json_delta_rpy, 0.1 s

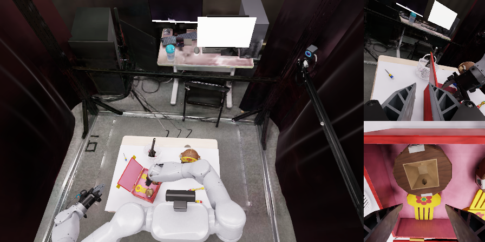R 321 242 106, 13 36 -92, -94 33 0, 58. L 207 475 291, 84 -44 -32, -30 -87 40, 17. Camera -105 -16 1518, 54 3 -84, 4 -100 -1

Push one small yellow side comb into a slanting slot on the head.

{"right": {"position": {"x": 0.0, "y": 0.3, "z": -0.5}}}
